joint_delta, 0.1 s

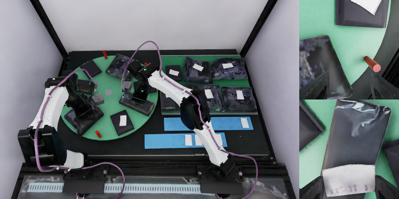R joints 44 136 126 -67 -10 -33, 348 75 94, 3 27 -96, 98 -20 -2, 56. L joints 6 81 67 -77 16 67, 231 281 153, 1 -28 -96, -87 -47 13, 48. Camera -166 -7 965, 51 2 -86, 2 -100 -2

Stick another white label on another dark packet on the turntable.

R507511490518518514494 L547529569528475577501
